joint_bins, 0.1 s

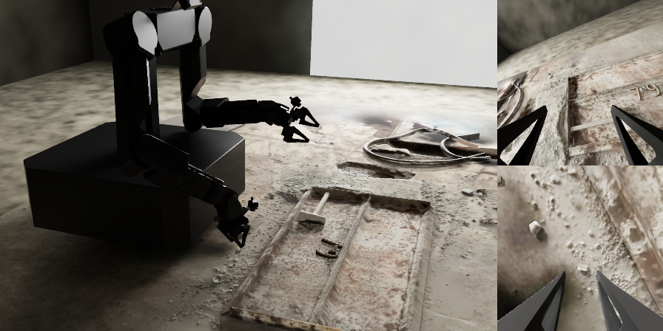R joints -22 32 71 -73 -33 9 41, 313 -158 33, 13 22 -97, 85 -53 0, 47. L joints -4 -11 -5 105 -6 -2 -33, 442 233 296, 93 2 -37, -10 -95 -30, 99. Camera 911 -1661 879, -33 88 -34, 94 35 0

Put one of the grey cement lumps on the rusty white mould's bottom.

129 127 128 129 128 127 127 123 128 128 128 128 128 128 128 252
